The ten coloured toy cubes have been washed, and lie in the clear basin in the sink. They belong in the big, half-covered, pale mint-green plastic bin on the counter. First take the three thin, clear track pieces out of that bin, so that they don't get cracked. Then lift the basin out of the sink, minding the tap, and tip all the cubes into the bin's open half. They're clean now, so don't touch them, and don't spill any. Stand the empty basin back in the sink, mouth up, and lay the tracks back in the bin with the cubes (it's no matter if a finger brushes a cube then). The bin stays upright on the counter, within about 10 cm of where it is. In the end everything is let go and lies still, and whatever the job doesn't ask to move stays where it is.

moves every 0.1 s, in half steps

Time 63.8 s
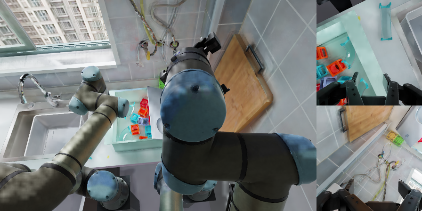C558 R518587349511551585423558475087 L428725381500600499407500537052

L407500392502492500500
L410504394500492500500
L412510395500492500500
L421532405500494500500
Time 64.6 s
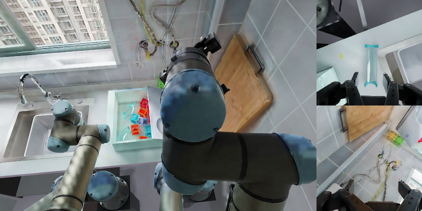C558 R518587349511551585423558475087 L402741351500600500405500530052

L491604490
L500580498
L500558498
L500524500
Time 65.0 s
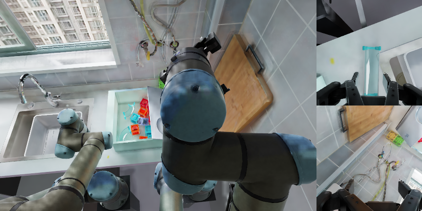C558 R518587349511551585423558475087 L402754350500600499405500530052

L500510500
hold
hold
L499510502502498500500
L497522505
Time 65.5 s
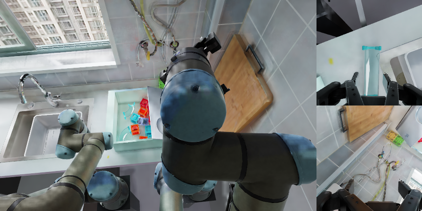C558 R518587349511551585423558475087 L402756350500600500404500529052

L498532500
L500532500
L500528498
L500526500
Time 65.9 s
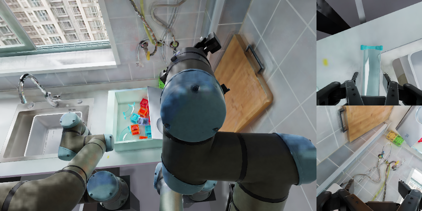C558 R518587349511551585423558475087 L401761350500600500404500529052

L500516498500498500460
L500510498500498500460
L500502498500498500460
L500502500498500500463
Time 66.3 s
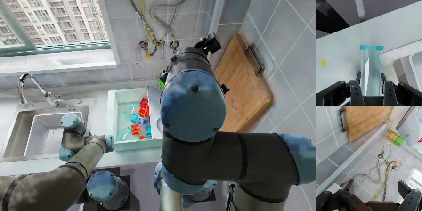C558 R518587349511551585423558475087 L401763351500600501404500528038

L501502498498500500463
L501502498498500500463
hold
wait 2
L500486498
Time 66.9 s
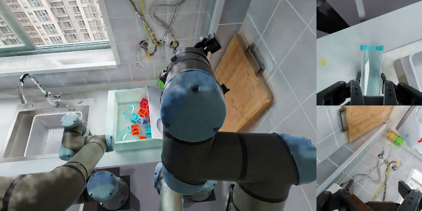C558 R518587349511551585423558475087 L401763350500600500404500528038

L500470498
L500426500
L500398500
L510368506502498500490
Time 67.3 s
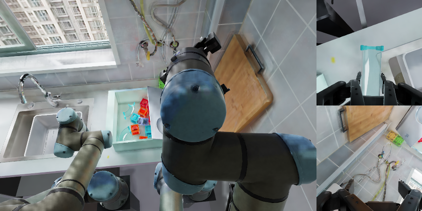C558 R518587349511551585423558475087 L402749350500600499404500528038

L516362509502494500490
L551374523502484500490
L577392533500474500490
L614434548500464500490
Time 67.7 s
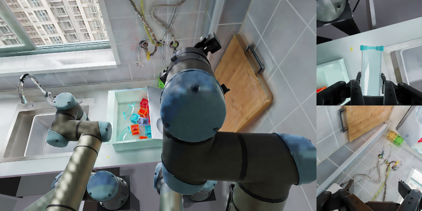C558 R518587349511551585423558475087 L412728354500600500401500517038

L625460551500458500490
L634488555500456500490
L632494556500456500490
L634502555500456500490
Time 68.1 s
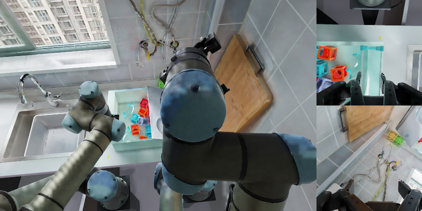C558 R518587349511551585423558475087 L435725364500600500401500489038

L632504556500456500490
L623524552500458500490
L614544548500462500490
L584574534500472500490
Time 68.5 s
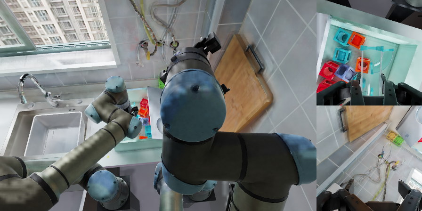C558 R518587349511551585423558475087 L457730374500600500407500464038

L559590523500482500490
L527580510500492500490
L513560503
L502528500
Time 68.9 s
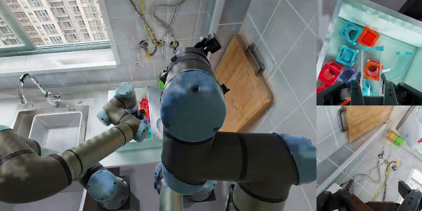C558 R518587349511551585423558475087 L463743376500600500409500459038

L500512500
hold
hold
L500510500
L500520500
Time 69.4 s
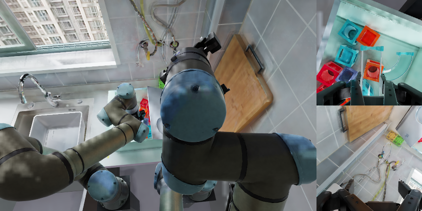C558 R518587349511551585423558475087 L463744376500600500409500459038

L500528500
L500528498
L500524498
L500522498
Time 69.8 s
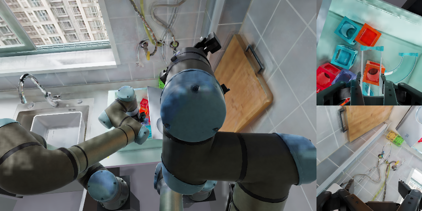C558 R518587349511551585423558475087 L463749376500600500409500459038

L500512500
L500506500
hold
hold
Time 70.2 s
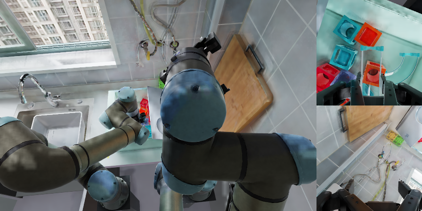C558 R518587349511551585423558475087 L463750376500600500409500459038

L500502500500498502514
L500502500500498502514
L500500500500500500514
L500498498500500500510
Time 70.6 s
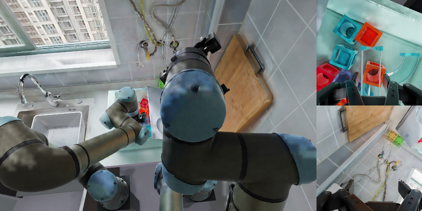C558 R518587349511551585423558475087 L463750376500600500409500459052

L500482498
L500468500
L499428502500500500536
L499402502500502500536
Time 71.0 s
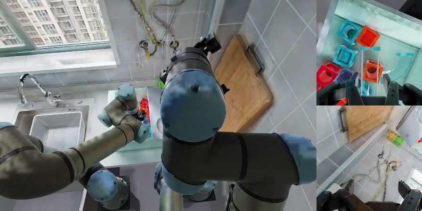C558 R518587349511551585423558475087 L463742375499600499409499458059

L494372501501500498535
L492366500501500498523
L490364500500500500511
L492370502
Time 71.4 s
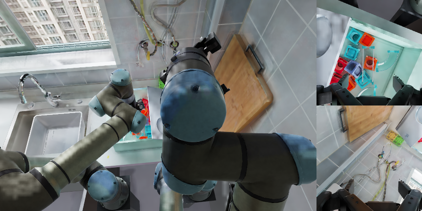C558 R518587349511551585423558475087 L461718375500600499409499459088

L494404501
L494434501
L496472501
L498486500
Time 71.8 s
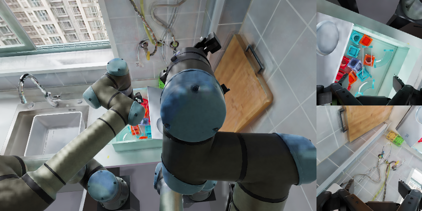C558 R518587349511551585423558475087 L460707375499600499409499459088

hold
hold
hold
hold
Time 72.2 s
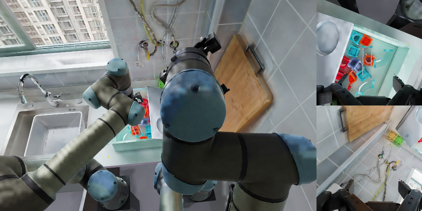C558 R518587349511551585423558475087 L460707375499600499409499459088

hold
hold
hold
hold
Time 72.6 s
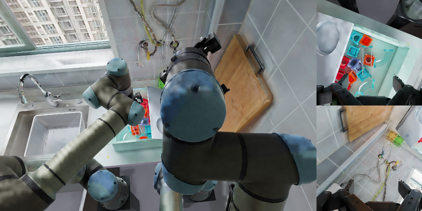C558 R518587349511551585423558475087 L460707375499600500409499459088

hold
hold
hold
hold
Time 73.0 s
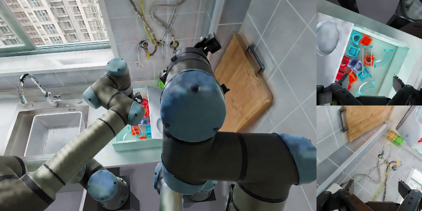C558 R518587349511551585423558475087 L460707375499600500409499459088

done
